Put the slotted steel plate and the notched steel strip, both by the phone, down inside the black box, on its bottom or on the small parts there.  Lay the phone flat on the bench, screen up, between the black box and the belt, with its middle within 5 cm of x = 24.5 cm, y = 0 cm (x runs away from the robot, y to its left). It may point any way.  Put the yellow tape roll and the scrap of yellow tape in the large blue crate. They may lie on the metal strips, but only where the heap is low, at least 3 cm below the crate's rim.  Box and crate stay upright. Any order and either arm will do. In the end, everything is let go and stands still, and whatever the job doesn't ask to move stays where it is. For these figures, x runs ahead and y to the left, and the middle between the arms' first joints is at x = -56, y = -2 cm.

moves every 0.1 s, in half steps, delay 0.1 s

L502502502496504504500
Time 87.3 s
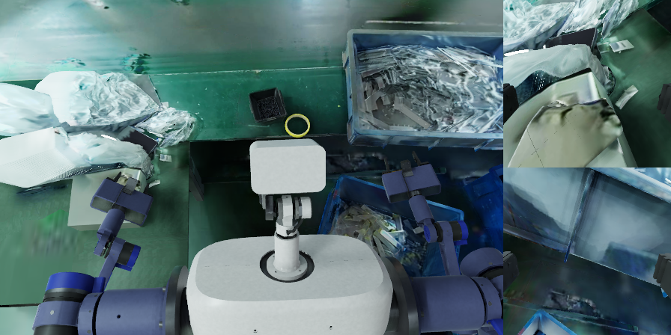C570 R617779361497537593594471515082e641757209 L405767335497563577588538472082e384756203

R500504500 L500502504490508507495
R500504500 L501502510481514513486
L501502514477520517487
L501500520473524521481
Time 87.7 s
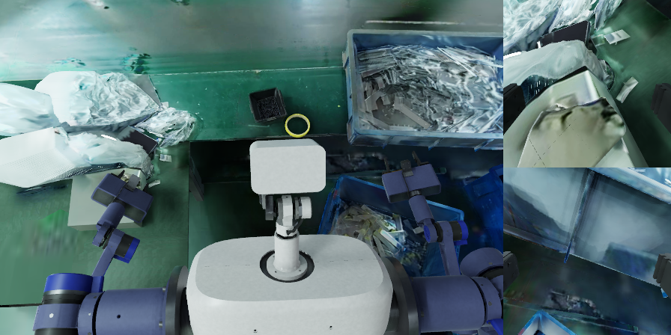C570 R617779361497537593594471515082e641757209 L406768337498571571582542460072e378757215

L503504520469526524485
L505500526469528524480
L505500524469528524484
L505504522469528526479
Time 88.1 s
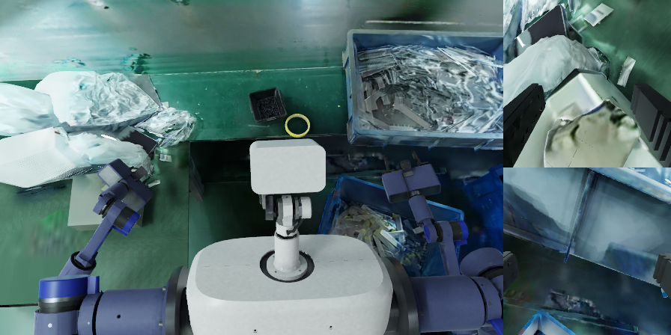C570 R617779361497537593594471515082e641757209 L407771341496586551562542434048e371757243

L507506522467528526484
L507508522467528524480
L507510520467530524485
L505516518467530526484
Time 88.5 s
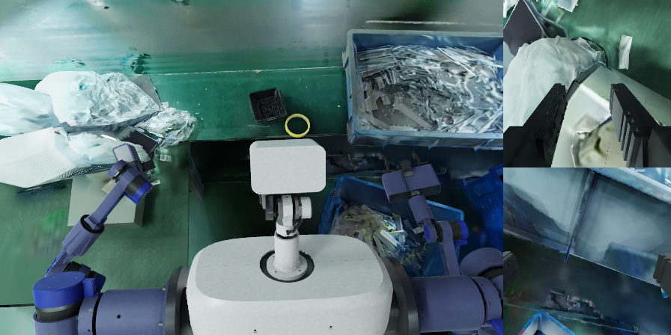C570 R617779361497537593594471515082e641757209 L408774345486595529536532412023e372753267

L507518518467528526488
L505536512467528524487
L506554508469528524491e509472555
L502566502473522521500e504478536
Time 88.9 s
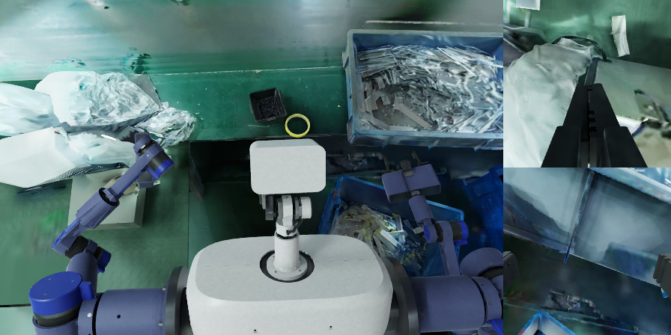C570 R617779361497537593594471515082e641757209 L409782348471595509509512401000e376748283

L500570500479518515500
L502556498490508505500
L504540498
L502518496
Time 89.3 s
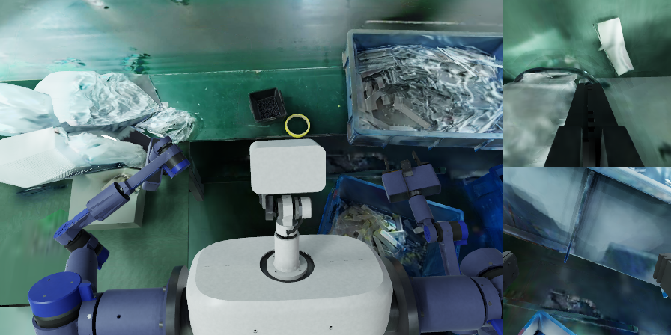C570 R617779361497537593594471515082e641757209 L408795349462592501498500400000e377745287

L502502496
L504498498
L502498498
L502498498
L502502498
L500504498
L500506498
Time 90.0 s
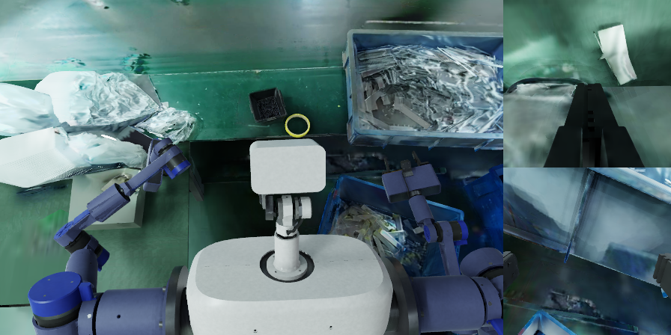C570 R617779361497537593594471515082e641757209 L408797348462593501498500400000e377746286

L500506498
L500506496
hold
L500502500
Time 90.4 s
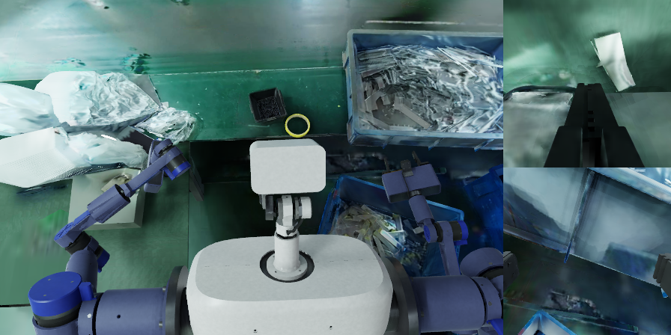C570 R617779361497537593594471515082e641757209 L409798348463593501498500400000e377746286

L498504500
L498506498
L500506498e494494504
L500506498e494492506
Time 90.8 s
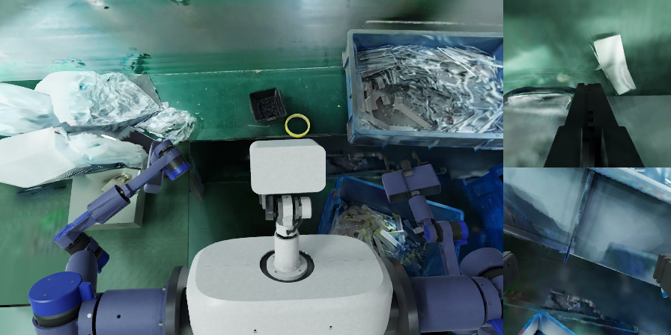C570 R617779361497537593594471515082e641757209 L408799348463593501498500400000e377746285

hold
L500504498
L500506498
L500506500
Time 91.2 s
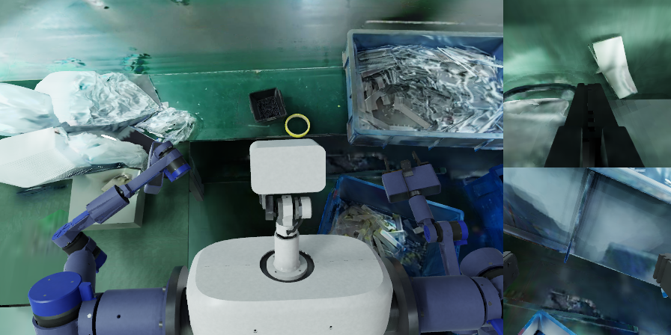C570 R617779361497537593594471515082e641757209 L408800347462593501498500400000e376746285

L500506500
hold
hold
hold
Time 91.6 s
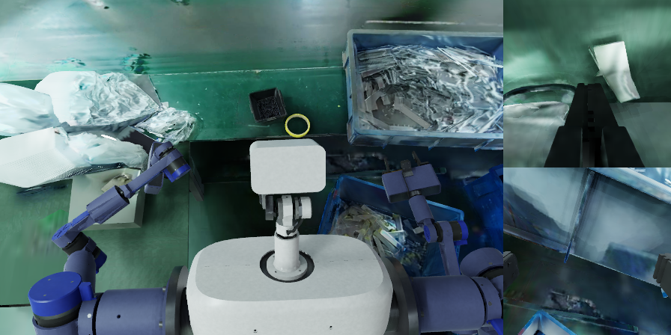C570 R617779361497537593594471515082e641757209 L408801348462593501498500400000e376746285

L500498500
L500496500
L502496498
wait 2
L500498502500504502500
L502494502502506506500
L504494502502506506500
L502496502500506504500
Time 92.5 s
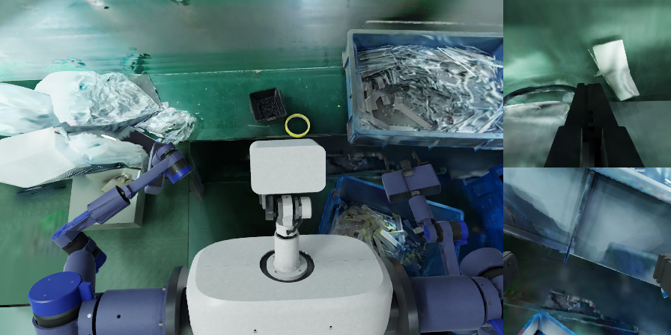C570 R617779361497537593594471515082e641757209 L409800348461592502495501400000e376746286

L500496504501514512500
L502496506505522520500
L502496504503516514500
L500498504503520516500
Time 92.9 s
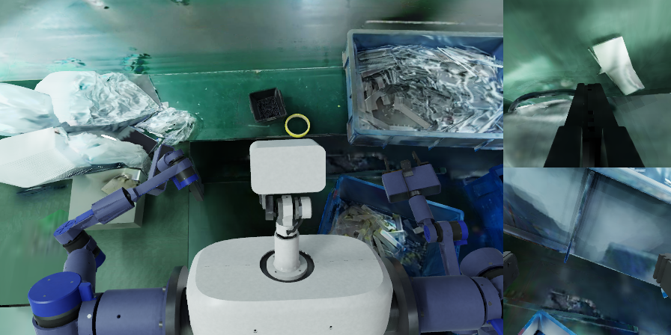C570 R617779361497537593594471515082e641757209 L409800348453588508485501401000e377745287

L500498504505528524500
L498498504505528524500
L498498504505526522500
L498502500503514512500
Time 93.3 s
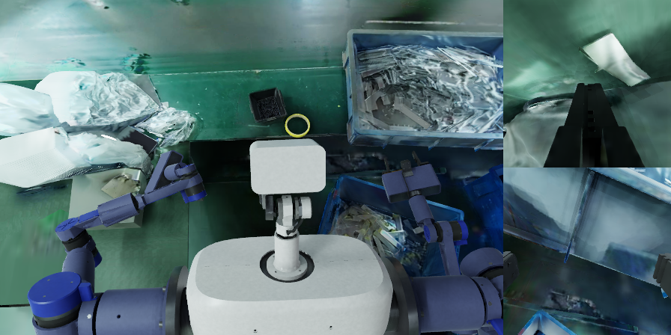C570 R617779361497537593594471515082e641757209 L409799349442578521466500406000e377744288

L500504500
hold
L500504502
L500506502
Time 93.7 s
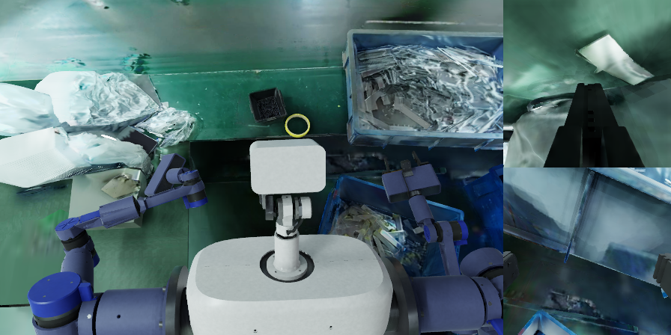C570 R617779361497537593594471515082e641757209 L409800349440576524463500407000e377744288

hold
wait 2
L500498498
L500496498
hold
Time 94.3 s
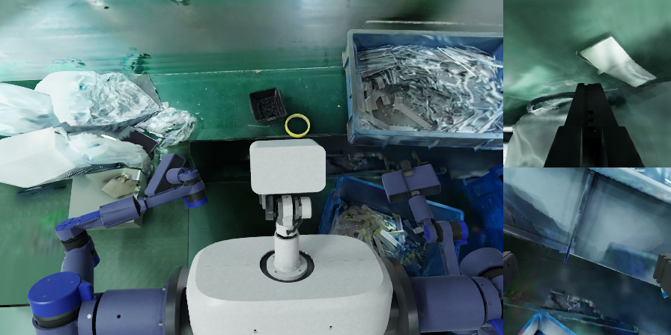C570 R617779361497537593594471515082e641757209 L409800349440576524463500407000e377744288

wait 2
L502498498
hold
L504500492
L509500486
L509500482
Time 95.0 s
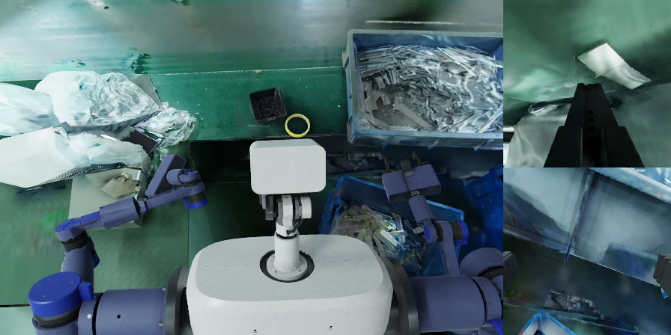C570 R617779361497537593594471515082e641757209 L409800348440576524463500407000e377745288

L509500482
L511500483
L511500485
L500500492
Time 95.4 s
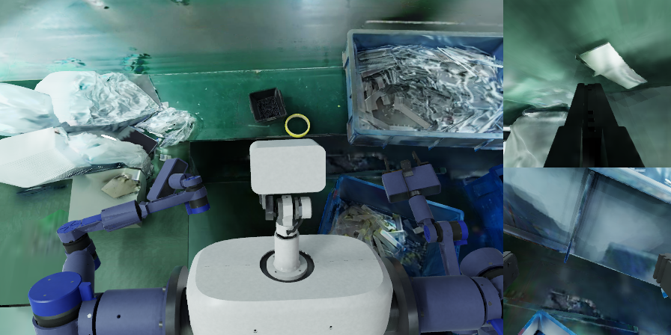C570 R617779361497537593594471515082e641757209 L411800345440576525463501407000e378746287

L492500498
L488500499
L484500497
L490500497
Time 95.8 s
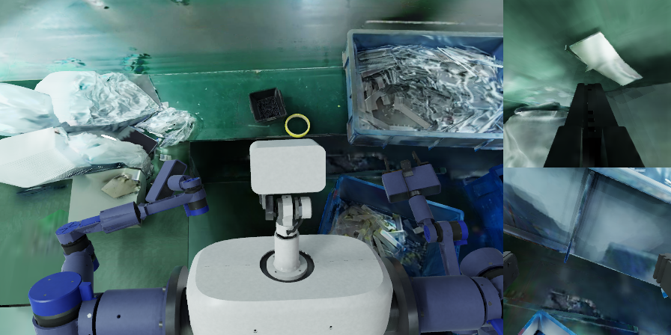C570 R617779361497537593594471515082e641757209 L410799343440576525463500407000e377746286

hold
hold
hold
L502500492
L503500486
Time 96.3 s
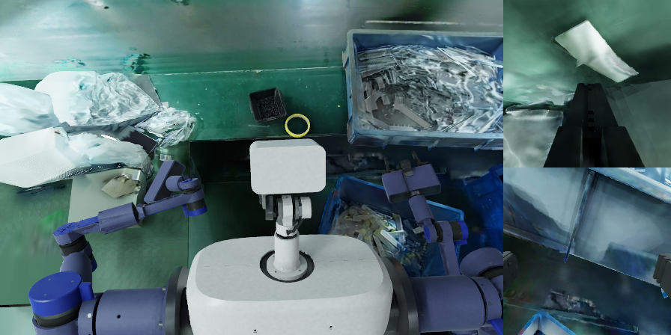C570 R617779361497537593594471515082e641757209 L409800343440576525462500407000e376746285

L505500482
L509500480
L513502481
L513502481
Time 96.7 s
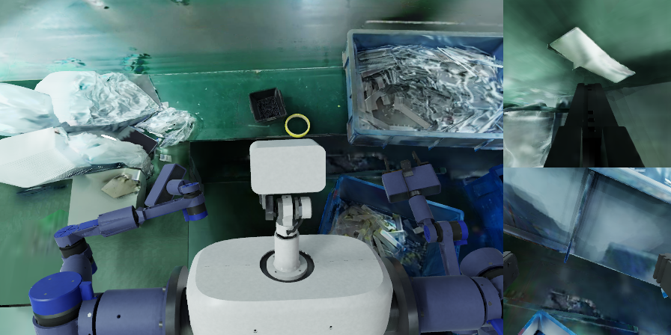C570 R617779361497537593594471515082e641757209 L410799340440576525463501407000e376747284

L517500483
L519500485
L519500489
L518500493
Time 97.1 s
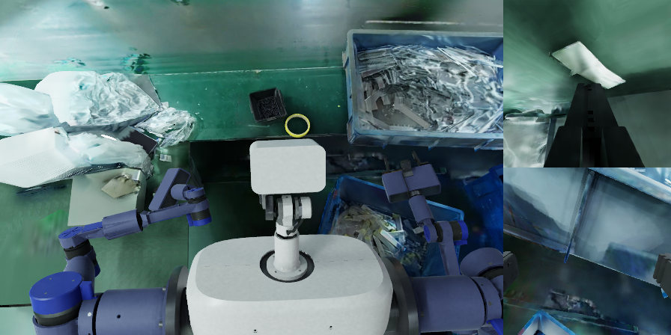C570 R617779361497537593594471515082e641757209 L414800336440576525463501407000e378748283

L510494497497498490500
L500488500493496482500e476486503
L504490500486492463520e456482492
L512492501481490443520
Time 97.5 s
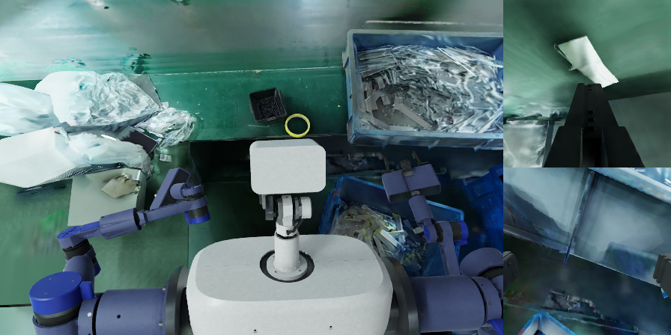C570 R617779361497537593594471515082e641757209 L416798335448583519464500407004e376747282

L512498501479488439534
L510506499479488439523
L508508498484490453523
L502510498490492469513
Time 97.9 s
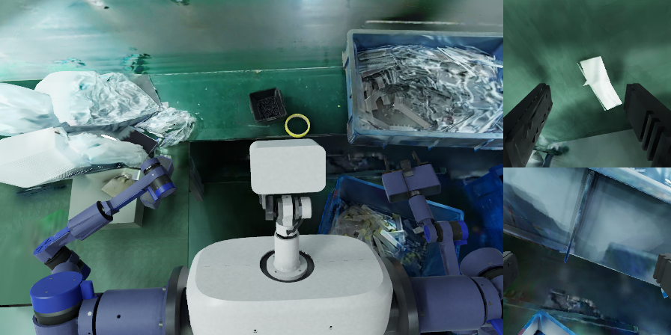C570 R617779361497537593594471515082e641757209 L419798335489599503472500404046e365745275

L502506498495498486505
hold
hold
hold
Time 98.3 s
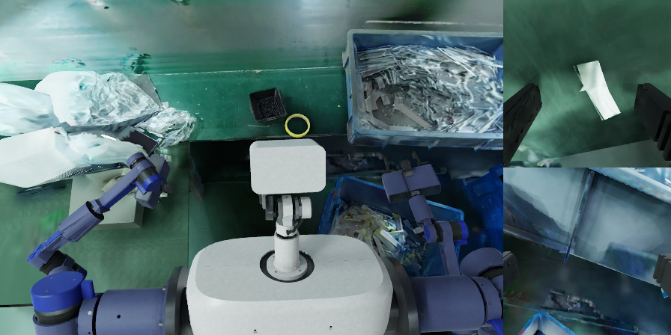C570 R617779361497537593594471515082e641757209 L419800335499600499474499403055e363745272

L496500506500494504500
L493500512502488508500
L491500520505482512500
L487500523505476514500
L481500527503478514500
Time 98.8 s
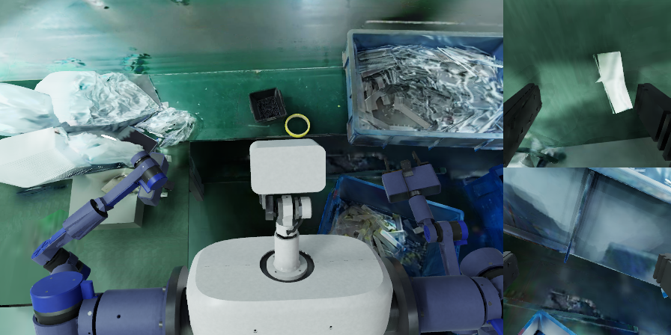C570 R617779361497537593594471515082e641757209 L418800338493600501486500401055e365746275

L478500529503482512500
L479500525504488508500
L479500521502494504500
L487500511
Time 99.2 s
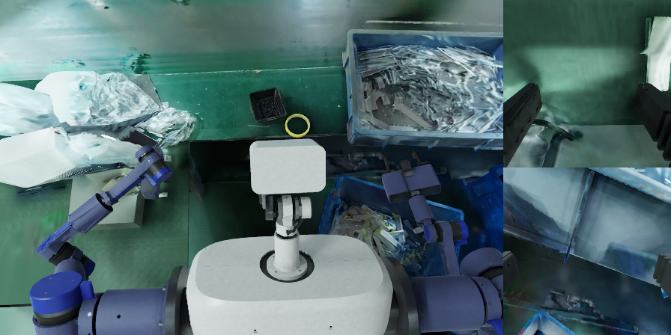C570 R617779361497537593594471515082e641757209 L413800343485599502497502400055e368745278

hold
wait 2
L498502500
L496504500
L496504500
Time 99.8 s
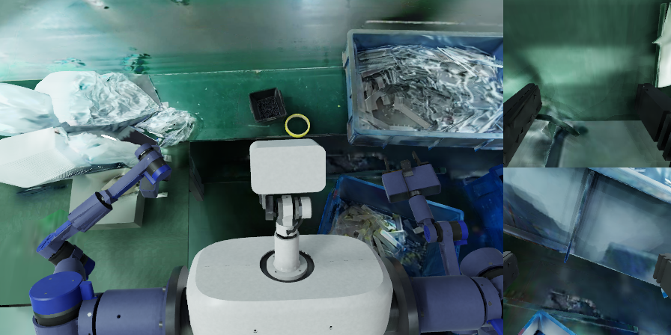C570 R617779361497537593594471515082e641757209 L412800344484599502498501400055e367745278

L496504500
L498504500
L498506500
L498506500
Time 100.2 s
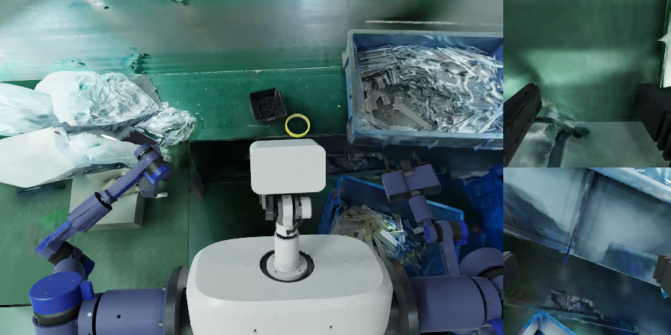C570 R617779361497537593594471515082e641757209 L412801344485599502498502400055e367745278

L498506500
L500506500
L500506500
L500508500
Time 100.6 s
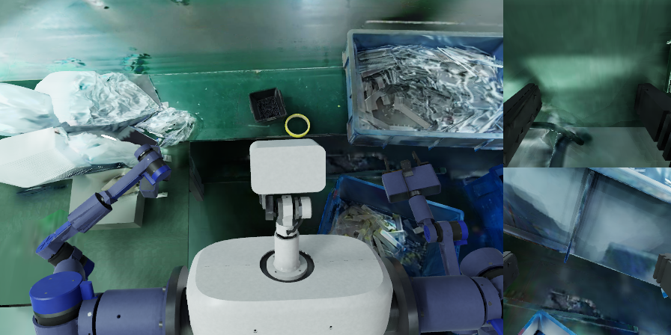C570 R617779361497537593594471515082e641757209 L412802345485599503498502400055e367745278

L500508500
L500500500
L500500500
L500502500
L500498500
L500496498
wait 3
L498498494
L499498490
L501500484
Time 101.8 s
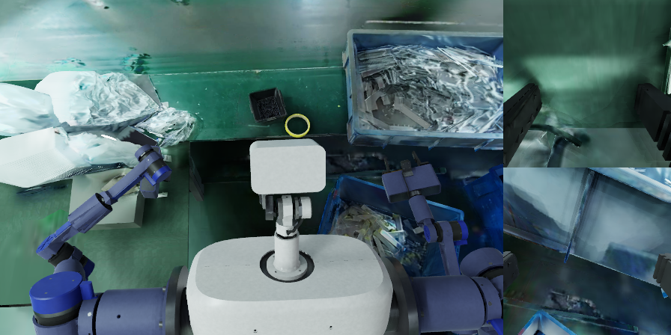C570 R617779361497537593594471515082e641757209 L412802344485599503498502400055e367745277

L503500478
L507500478
L509502478
L511500481
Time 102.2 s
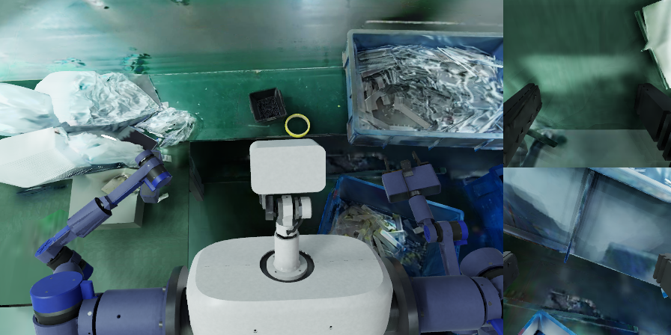C570 R617779361497537593594471515082e641757209 L413801340485599502498502400055e367746275

L513500483
L515502485
L517502487
L516500491
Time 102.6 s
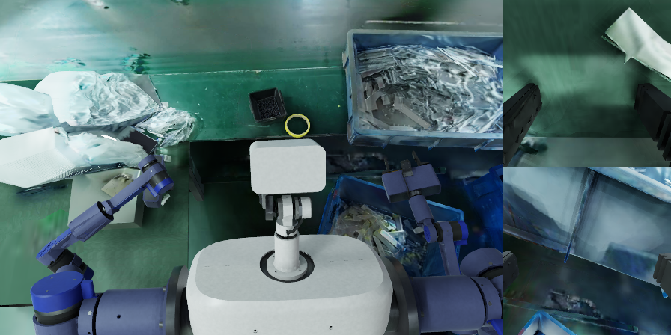C570 R617779361497537593594471515082e641757209 L416802336484599502498502400055e367747274

L514500493
L508494496500506498500
L500486498498512496500
L511488485495534490500
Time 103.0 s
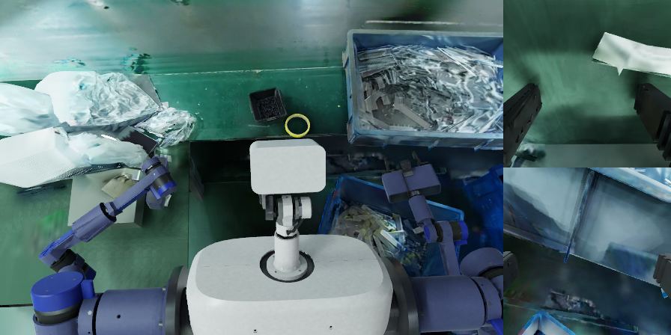C570 R617779361497537593594471515082e641757209 L418801335485599503495502400055e368748274

L526492471493556484500
L526498469493556484500
L520502471493550484500
L509502484496526492500
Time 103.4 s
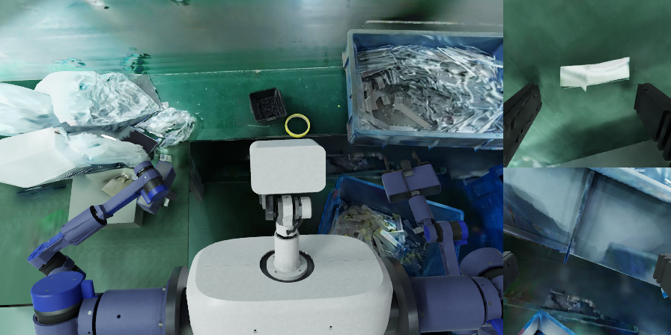C570 R617779361497537593594471515082e641757209 L422799330497600501458499409055e363745272

hold
hold
hold
L502500500500494500500
L502502500498486500500
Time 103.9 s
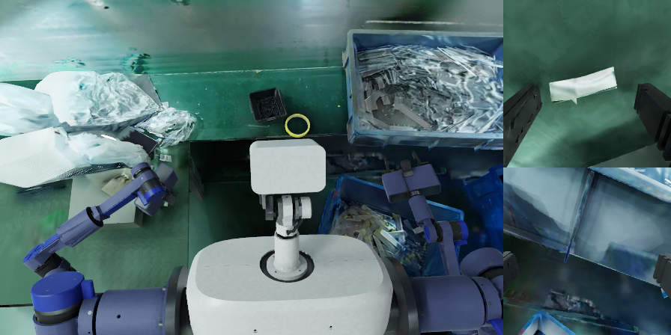C570 R617779361497537593594471515082e641757209 L423799328499600500453499412055e361744271

L504504502498478500500
L504504504500474500500
L502502502500484500500
L502504500500492500500
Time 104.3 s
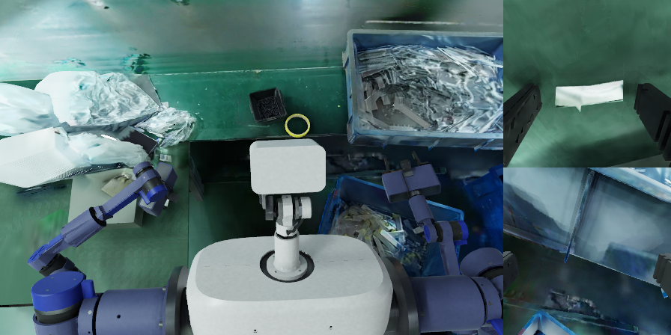C570 R617779361497537593594471515082e641757209 L424800328500600499466499406055e363746271

L502506500500492500500
L502506500500492500500
L500506500
L500506500
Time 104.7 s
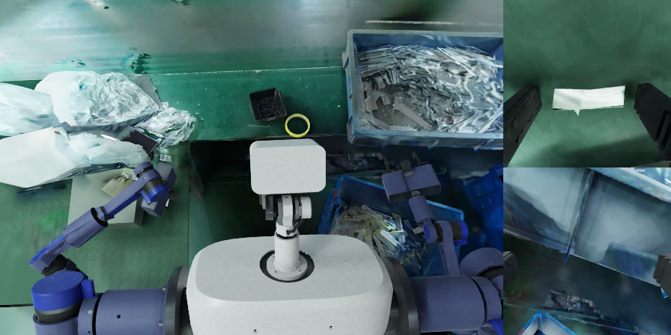C570 R617779361497537593594471515082e641757209 L424801328499600499472499404055e364747270

L500506500
L500506500
L500506500
L500504500
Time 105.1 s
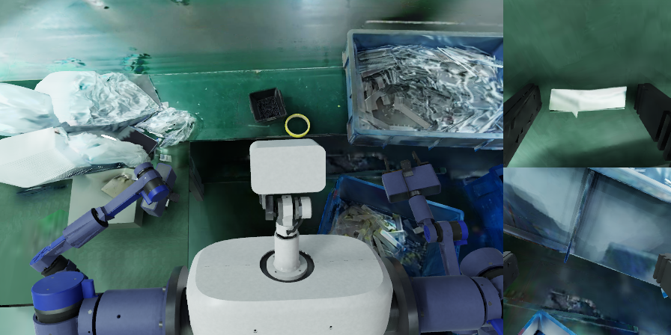C570 R617779361497537593594471515082e641757209 L424802328499600499473499404055e364747270

L500504500
L500500500
L500500500
L500500500
L500498498
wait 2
L500502500
L500502500500500500460
L500502500500500500460
L500502500500500500460
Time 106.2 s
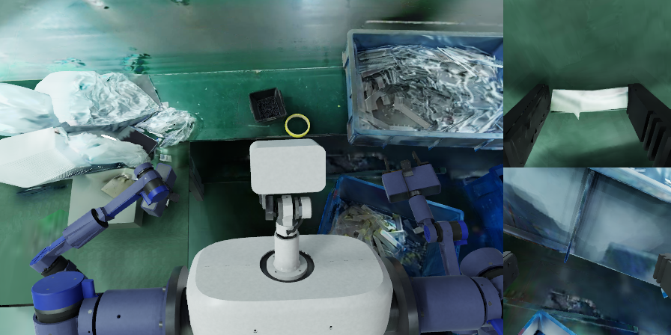C570 R617779361497537593594471515082e641757209 L424802329499600499473499404043e364747269

L500500500500500500460
L500500500500500500460
hold
L502486500
L504470500
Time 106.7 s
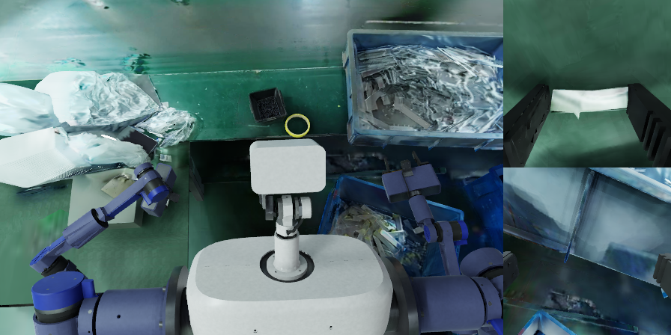C570 R617779361497537593594471515082e641757209 L424802329499600499473499404043e364747270

L515450511500496498490
L527436521502490496490
L550450547506478492490
L567468568507466488490
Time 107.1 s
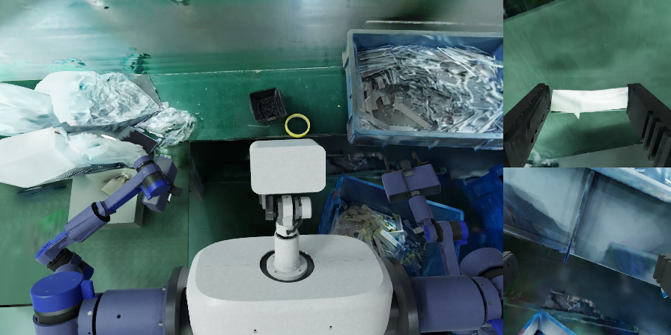C570 R617779361497537593594471515082e641757209 L429792332501600500479500402043e368747275

L574480574507464486490
L576484576509464486490
L576486576509462488490
L576488576509462486490
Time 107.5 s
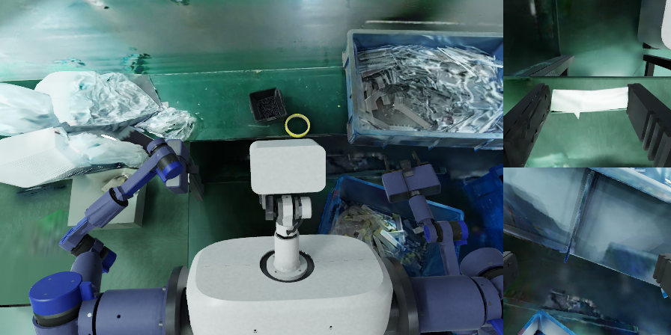C570 R617779361497537593594471515082e641757209 L444788347509599507508506401043e381749285

L576486576509464486490
L574486576507464486490
L576486576507464486490
L576488576509462488490
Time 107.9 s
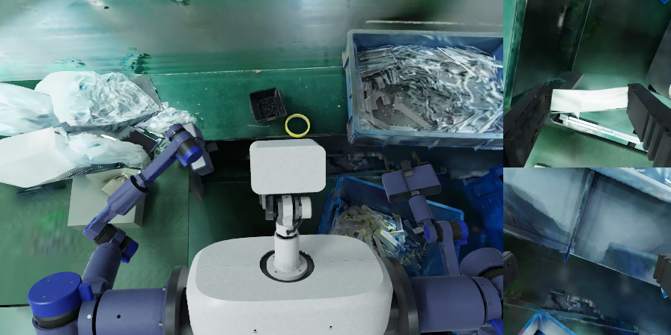C570 R617779361497537593594471515082e641757209 L460786364516597516538509408043e395749292

L574486576509462488490
L574486574509464486490
L576486576509464486490
L576486576507464486490e583482524
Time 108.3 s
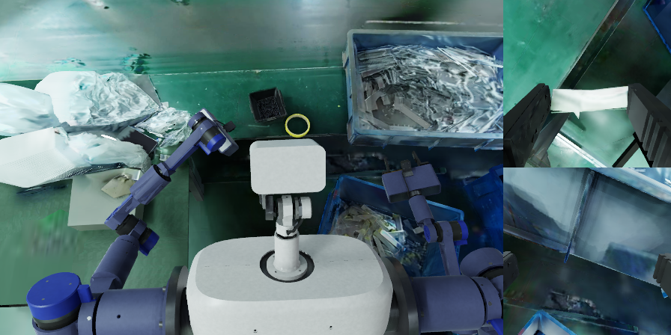C570 R617779361497537593594471515082e641757209 L476784381518594528565510424043e411747298

L574486576507464486490e583478522
L574486574509462488490
L574486574509462488490
L576484574509464486490
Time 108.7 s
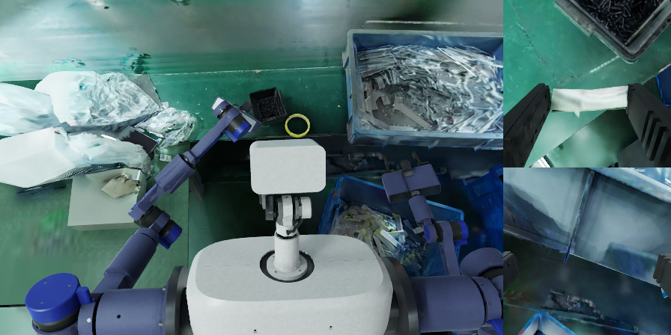C570 R617779361497537593594471515082e641757209 L492781398517591539585506448043e428741304

L568502574507468488490
L562518571507474490490
L541534554504484494490
L524548539502494498490
